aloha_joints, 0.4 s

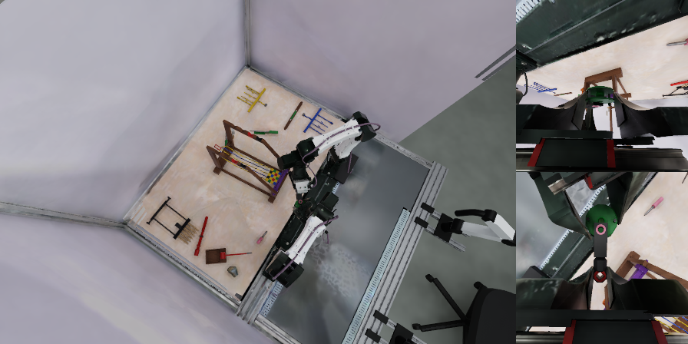R joints 53 85 69 -61 -42 -71, 103 -23 160, -45 54 -71, 78 63 -1, 25. L joints -96 80 65 -72 -13 107, 48 47 155, 21 -10 -97, 39 92 -1, 54. Camera 128 300 1298, 15 -24 -96, -84 -54 1
[-1.682, 1.388, 1.143, -1.252, -0.225, 1.864, 0.60, 0.923, 1.487, 1.196, -1.061, -0.726, -1.242, 0.28]

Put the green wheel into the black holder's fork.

[-1.656, 1.413, 1.162, -1.239, -0.226, 1.890, 0.14, 0.923, 1.487, 1.196, -1.061, -0.726, -1.242, 0.00]
